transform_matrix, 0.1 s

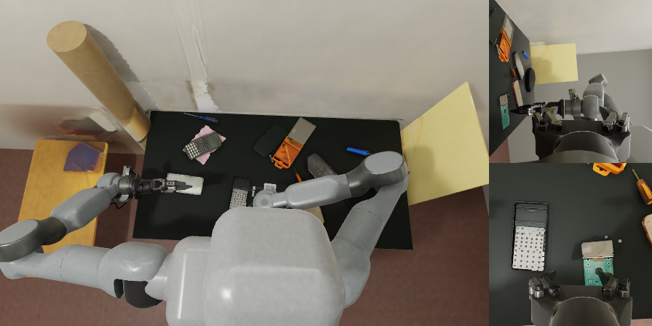R 228 -83 71, 7 0 -100, -6 -100 -1, 79. L 275 201 287, 6 -99 11, -9 10 99, 80. Camera 63 -2 1274, 29 0 -96, 4 -100 1
right matrix: 0.996 -0.060 0.073 0.228 -0.060 -0.998 0.001 -0.083 0.072 -0.005 -0.997 0.071; gripper: 0.079
left matrix: 0.994 -0.086 0.060 0.275 0.069 0.105 -0.992 0.201 0.079 0.991 0.110 0.287; gripper: 0.080

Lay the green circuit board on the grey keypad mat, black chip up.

right matrix: 0.997 -0.052 0.060 0.221 -0.052 -0.999 -0.006 -0.104 0.060 0.003 -0.998 0.067; gripper: 0.080
left matrix: 0.994 -0.085 0.061 0.275 0.070 0.105 -0.992 0.201 0.078 0.991 0.110 0.287
